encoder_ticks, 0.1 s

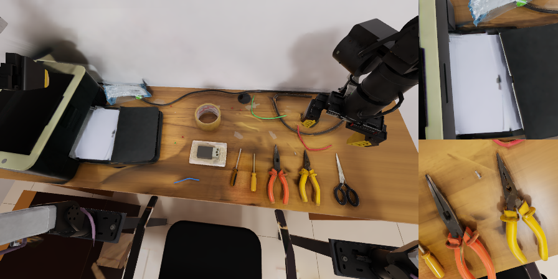R joints 27 102 95 -84 -3 50, 280 -249 174, -5 3 -100, -39 -92 -1, 93. L joints 12 77 98 -82 5 12, 277 443 319, 48 1 -87, -2 -100 -3, 94. Camera 54 4 559, 42 10 -90, 11 -99 -6
2352,3213,3124,1091,2018,2616,93,2183,2920,3158,1112,2107,2187,94

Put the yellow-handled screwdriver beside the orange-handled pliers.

2304,3171,3125,1061,2035,2597,94,2183,2920,3158,1112,2107,2187,94
